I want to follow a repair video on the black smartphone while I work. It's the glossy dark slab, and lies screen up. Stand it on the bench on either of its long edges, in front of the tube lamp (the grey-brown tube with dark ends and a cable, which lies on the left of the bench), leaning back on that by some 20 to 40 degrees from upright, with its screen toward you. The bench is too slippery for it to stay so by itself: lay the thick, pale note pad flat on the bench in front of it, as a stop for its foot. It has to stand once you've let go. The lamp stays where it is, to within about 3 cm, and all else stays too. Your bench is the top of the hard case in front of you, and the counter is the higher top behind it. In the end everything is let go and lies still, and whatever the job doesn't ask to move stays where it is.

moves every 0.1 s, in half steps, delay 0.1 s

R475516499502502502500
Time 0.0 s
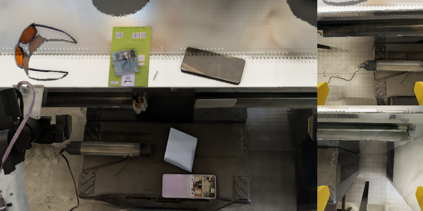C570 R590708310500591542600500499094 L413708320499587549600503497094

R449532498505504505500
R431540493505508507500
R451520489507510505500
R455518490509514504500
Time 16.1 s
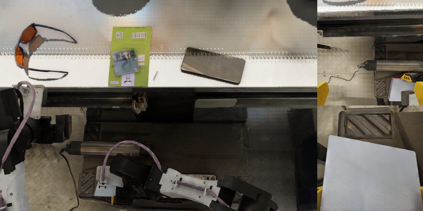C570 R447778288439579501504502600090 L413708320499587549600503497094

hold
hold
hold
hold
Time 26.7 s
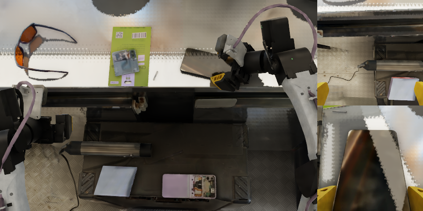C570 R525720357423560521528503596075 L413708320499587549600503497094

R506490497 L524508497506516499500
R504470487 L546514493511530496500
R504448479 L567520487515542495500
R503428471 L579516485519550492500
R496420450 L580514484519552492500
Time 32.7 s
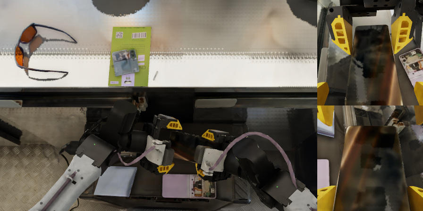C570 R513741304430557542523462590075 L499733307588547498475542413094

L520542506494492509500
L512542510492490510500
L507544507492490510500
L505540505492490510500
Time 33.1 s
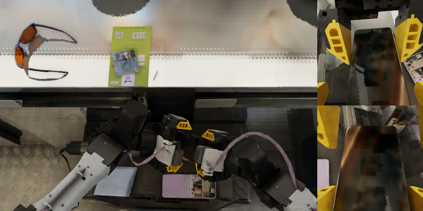C570 R513742304430557542523462590075 L504735307588548498475542413094

L498536502492490510500
L498540500492492510500
L498540502491492508500
L498542502491492508500
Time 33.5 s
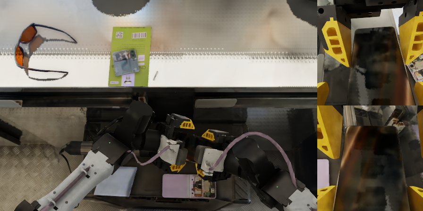C570 R513742304430557542523462590075 L506737308588548498475543413094

L498546500490492510500
L493544497490492510500
L489542498492492510500
L485540499492492510500
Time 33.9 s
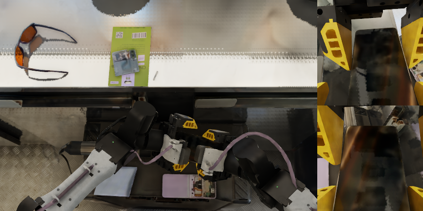C570 R513742304431558543524462590075 L508737309588547498475543413094

L485540499492492510500
L485540499492492512500
L485540497490492512500
R498498498 L485538499492492510500
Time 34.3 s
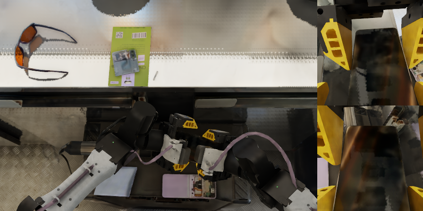C570 R513742304431558543523462590075 L507738308588547498476542412094

R498496498 L488532500494494509500
L494514501497496505500
L500492502
L502488500
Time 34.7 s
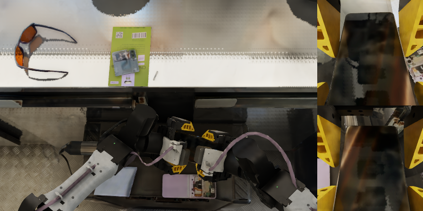C570 R513742304430558542523463590075 L506744308585552499476538411094

L502488500
L502488500
L502488500
L502488498
L502488498
L502488498
L502488498
L502490500
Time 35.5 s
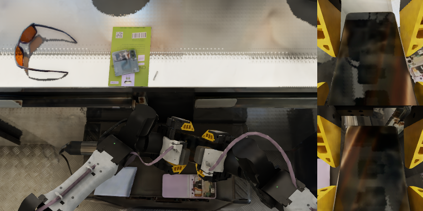C570 R513742304430558542523463590075 L505744308585552500477538410094

L502492500
L502494500
L502494500
L502496502
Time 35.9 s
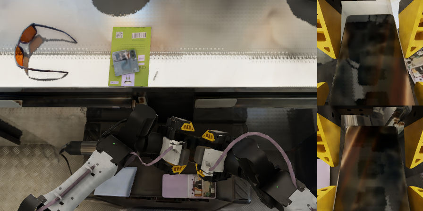C570 R513742304430558542523463590075 L506743308586551499476538411094

L502496502
hold
hold
L500496502
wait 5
L500500500500500500469
L500500502500500500469
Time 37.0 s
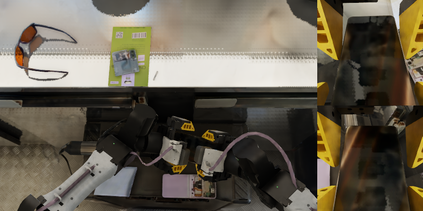C570 R513742304430558542523463590075 L506743308586551499476538411086

L500500500500500500485
L500500502502500500489
L500500502502500500489
L500500502502500500489
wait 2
R500502500500500500520
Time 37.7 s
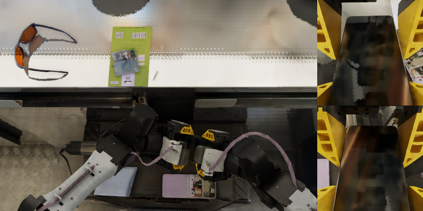C570 R513742304430558542523462590075 L506743308586552499476538410074

R500502500500500500520
R500504498500500500514
R500510498
R500512498
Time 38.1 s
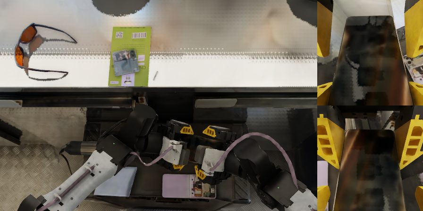C570 R513740304429556543524461589093 L506743308586552499477538411074

R502512498
R502482491500498500500
R503454483505498503500
R500434482507498507500
R508422488502502508500
R522432496489506504500
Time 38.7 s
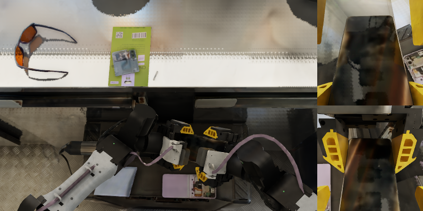C570 R513732301428554543524461589093 L506743308586552500477538411074

R527460505474506503500 L500500500509500496490
R527478513463506507500 L498500500521502494490
R519492515455502511500 L491506496525500493490
R510498510452496513500 L486510492527500495490
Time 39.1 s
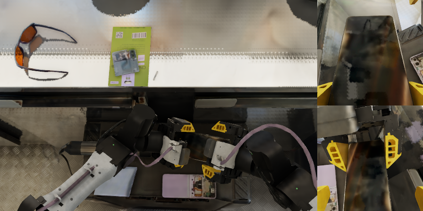C570 R518727303429559539528473592093 L506741310588548503478546414074

R505494507450494518500 L489508494529500494490
R505488505451492520500 L491508496530500496490
R505486503451492520489 L491510496530500496490
R503486504451492522489 L491510496532500496490
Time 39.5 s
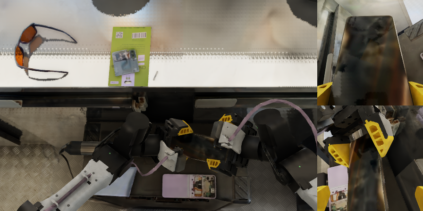C570 R521726306426563522531503595088 L506740310591540511481564425074

R503484506451492522480 L489510496532498496490
R505484505451492522485 L489510496532498496490
R503482507455494521480 L489512496530498496490
R503482506461494520487 L491512498526498499490
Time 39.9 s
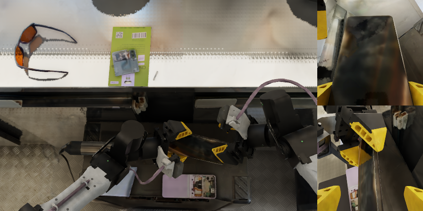C570 R523724307421561507530527592066 L505739310593533516484576437074

R501484504469494518494 L491514498520496500490
R499488496478494514500 L491510498520496498490
R498492488484492513500 L492510500518496499490
R497494482488492511500 L492510500518496499490
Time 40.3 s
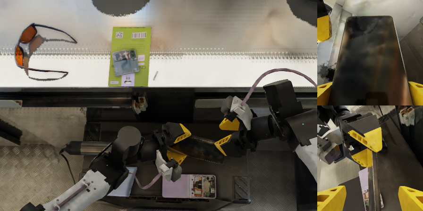C570 R523722308417556497527544586057 L505739310594527520487584448074

R497496486491492508500 L492512500514496499490
R498498492495494507500 L494514499507496503490
R498500498499496504500 L494518499501496504490
L494516501499494504490
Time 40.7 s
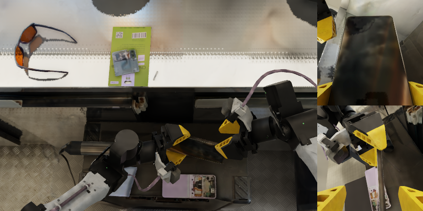C570 R523721306416554494524548584057 L505738310595523521489588455074

L494516501499494504490
L494516501499494504490
L496512501
L498506500
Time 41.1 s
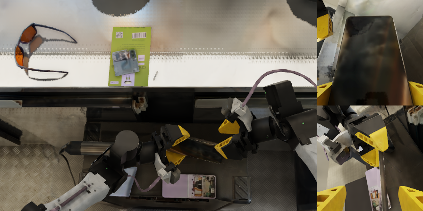C570 R523721306416554493523548585057 L504740310594524522488588454074

hold
hold
hold
hold
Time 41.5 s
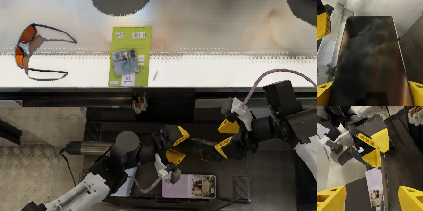C570 R523722306415553492522548585057 L504741310594525524488588454074

hold
R491522508498498500500
R484538513498496502500
R479548516
R480550500496496499489
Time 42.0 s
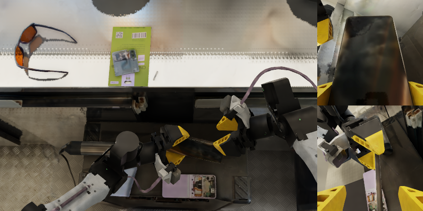C570 R522724309415552493522547586057 L504740310594525524488588454074

R482546489494496499489
R483540485494496499495
R487534486491498498500
R487532484491500498489
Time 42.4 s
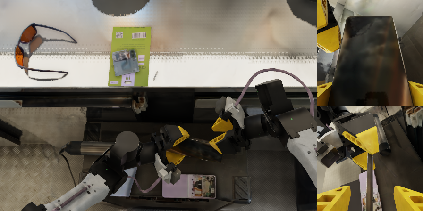C570 R520729309415552492520546587046 L504740310594525524488588454074

R487530484493500497489
R488530482491500498494
R488528482493502497500
R491526483493502497500
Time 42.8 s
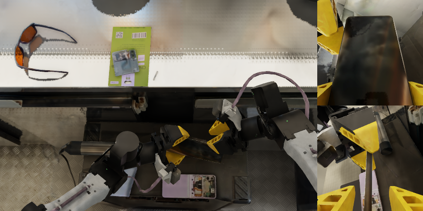C570 R518732309415551491519546587036 L504740310594525524488588454074

R495520483493502497500
R497512486495502497500
R498510488
R498508488
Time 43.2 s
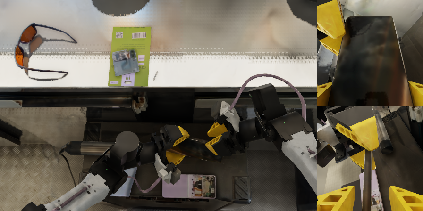C570 R517734308414551490519548586036 L504740310594525524488588454074

R498508488
R498506490
R501502496
hold
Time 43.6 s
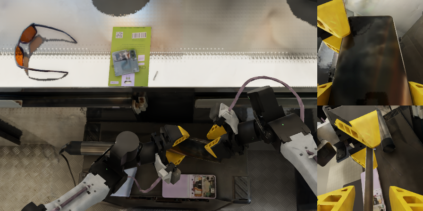C570 R517735307415551489519550585036 L504740310594525524488588454074

hold
hold
hold
hold
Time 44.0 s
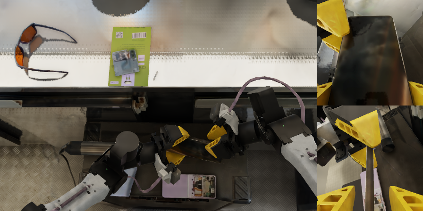C570 R517735307415552490520549585036 L504740310594525524488588454074

hold
hold
R500498500500500500463
R500498500500500500463
R500498500500500500487
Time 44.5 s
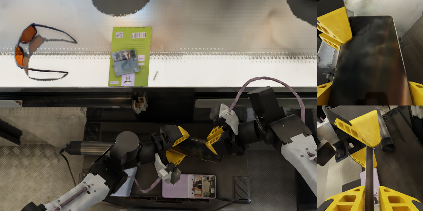C570 R517735307415552490520549585011 L504740310594525524488588454074

R500500502500500500492
R500500502500500500492
R500500502500500500492
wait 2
L500500498498502500520
L500500498498502500520
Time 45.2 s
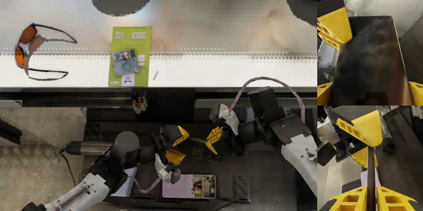C570 R517735307415552490520549585008 L504740310594525524488588454077

L500500500500500500513
R495494497 L499506506
R495492495 L499508506
R495494497 L499508506
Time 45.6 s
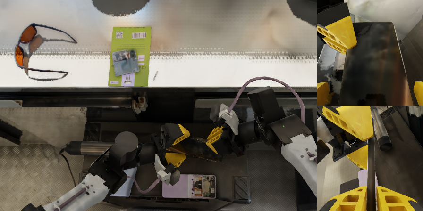C570 R518735307416554491522548585008 L504739309595524522488588455093

R495494497 L494500501
R497494496 L489494494500496500500
R497494496 L482480483
R498496498 L479472474504494499500
L477474468501488504500
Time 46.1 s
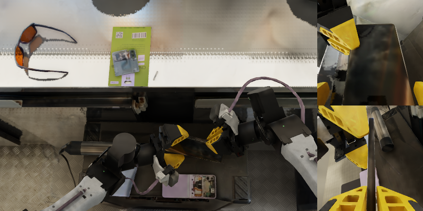C570 R517735307415552490520548585008 L503736307595523522489589456093

L477476466497484507500
L478478472494476509500
L479480478492470512500
L469500486489462516494
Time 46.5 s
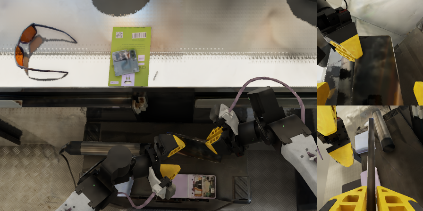C570 R517735306415552490520549585008 L500732299593528525486587453093

L459510498489454518494
L452510505491450518490
L450514506491448518493
L448514506492448520490
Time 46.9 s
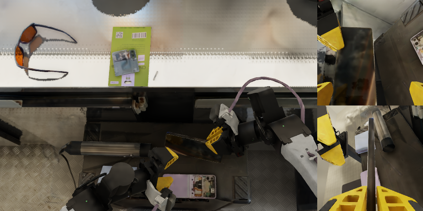C570 R517735307415552490520549585008 L494737293583543536483581443082

L448512506491446518493
R470506502502498500492 L453502511495450515491
R442512503504496499492 L458492514498452511493
R425518502504494497492 L462488514500456508500
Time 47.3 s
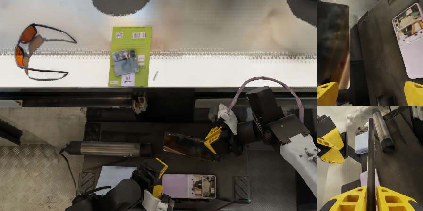C570 R514735307415551490518547586008 L486744289567558546481573434070

R423524503499498494492 L463490511499458506493
R423524511500500492492 L463492509499458506493
R423518515505502493492 L465492509501460506500
R420512518507502495492 L465494507499460506493
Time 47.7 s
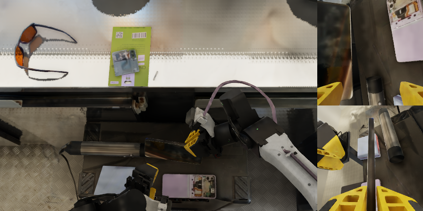C570 R501739306416551484512548587008 L480748287553566553485569429062

R418510520509502494492 L465494507500458508493
R419510522509502494492 L466496505500460508500
R419510522509502496492 L466494505501458506493
R417510522512502498492 L466494503501458506493
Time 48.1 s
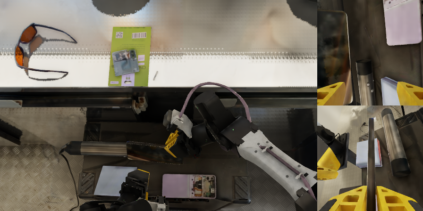C570 R486743306417553481509546588008 L472751285535574558489564424052

R419508522512500498492 L468494504503460504500
R416508520512500498492 L470494504502460502493
R413506523514500497492 L469496500503460504493
R415506523514502499492 L471496499503462504500
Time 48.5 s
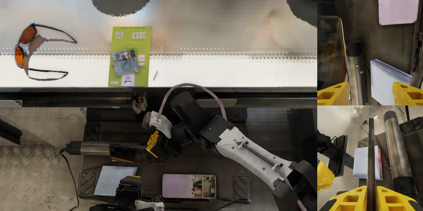C570 R473747307419555478506545589009 L464755283517579559495561421043

R415510523514502499492 L471498497503460504493
R417518522512502500492 L468500494503460504493
R427516522512504500492 L476498494502464502500
R431526522512506500492 L474500493502462502493
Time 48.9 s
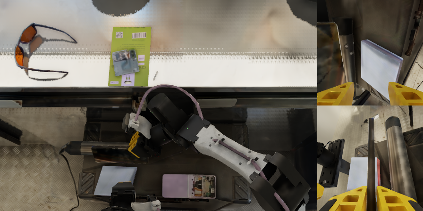C570 R461750308420555477503543590009 L458757281501581559502559419036

R431532522510508500492 L469504490499460504493
R445522523511508502492 L478504490500468502500
R469510518508508500492 L479508486496466503493
R485492519510508500492 L472510481495464507493
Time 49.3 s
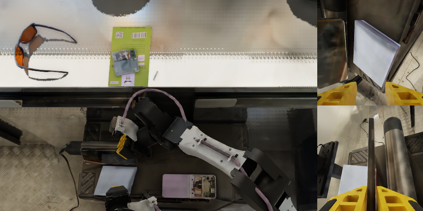C570 R453757308421556476503543590008 L452759278486581556512558419028

R486480521511508504492 L479508486497472507500
R488478521511508504492 L483510485495470507492
R489482518511508502492 L483512485496468509492
R491484516509506502492 L486510489496472509500
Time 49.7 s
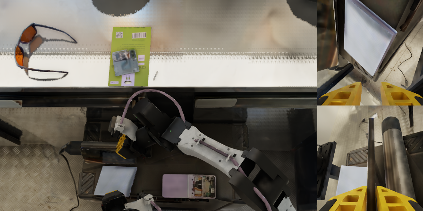C570 R452757309420557479505541591008 L446762275471582550520556420016

R492488510507504503492 L492512491496470509492
R495490505 L495512495496470509492
R498494500 L497514496494472511500
R500496498 L500506498497480505500
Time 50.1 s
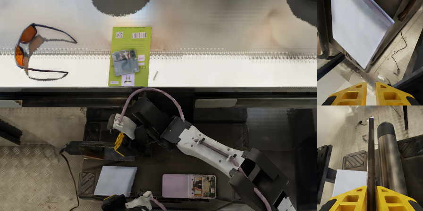C570 R451757311420557482506539592009 L444765273460581543527555421008

R500494500 L504506499497482505492
R500494500 L504508499497480507492
R500494500 L504512499496478511500
R500496500 L504512501498478509500
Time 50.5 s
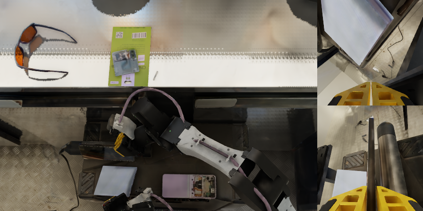C570 R451757311420557482506539592009 L443766272452580536532554422000

R500494498 L507506503499484504500
R500496500 L507502503502492500500
R500496500 L507500505
R500496500 L507500505
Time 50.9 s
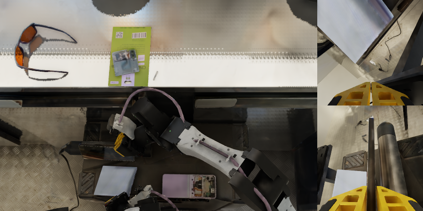C570 R451757311420557482506539592009 L443768272447579531535553423000

R500496500 L507498505
R500496500 L505498505
R500496500 L505498505
R500496498 L503500506
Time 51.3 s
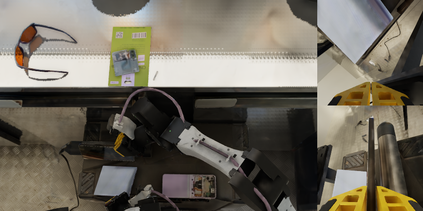C570 R451757311420557482506539592009 L443768272448579531536553423000

R500496500 L503500504
L501500504
hold
hold
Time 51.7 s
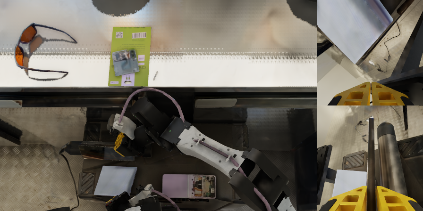C570 R451756311420557482506539592009 L444768272447579531536554424000

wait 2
R499508496500496500492 L509512502
R499522494 L516524501
R499534494 L515534501
R499550494 L510538500
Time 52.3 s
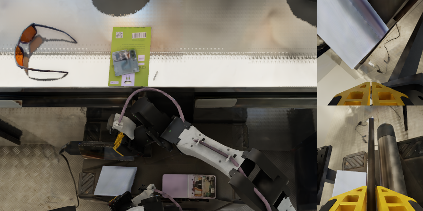C570 R450756311419556482506538592008 L446771273448580531537554424000

R505568493495496495492 L502540500
R510582490494496491492 L492542500
R514592489491496487492 L482536501497500507500
R516596489489496486492 L474530503498500509500
